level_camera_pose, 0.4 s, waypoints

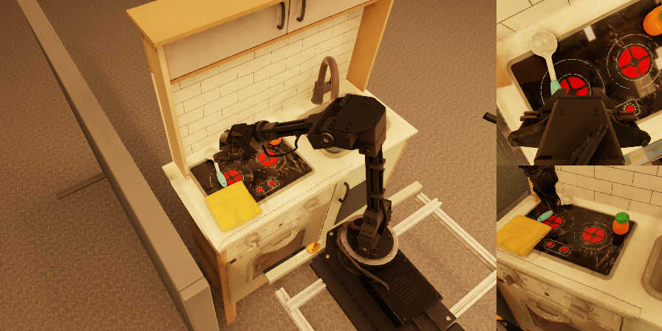R -31 730 567, -4 95 30, 99 -1 14, 32. Camera 853, 0 79 61, 100 0 0
R492683392496595530599499514032

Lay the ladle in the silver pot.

R484685391490594532595500531033
